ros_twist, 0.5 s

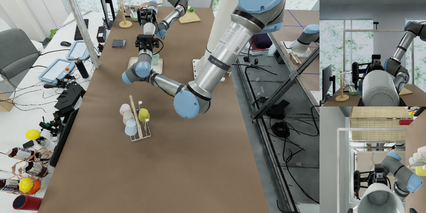R 487 100 439, 1 100 -1, -1 -1 -100, 86. L 486 182 434, -1 -100 0, -100 1 0, 61. Camera 387 1109 1013, 2 -57 -82, -100 -4 1

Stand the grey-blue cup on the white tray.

right_twist: {linear: {x: -0.001, y: 0.007, z: -0.001}, angular: {x: 0.00, y: 0.00, z: 0.01}}
right_gripper: {position: 0.046}
left_twist: {linear: {x: 0.000, y: 0.001, z: 0.000}, angular: {x: 0.00, y: 0.00, z: 0.00}}
left_gripper: {position: 0.021}
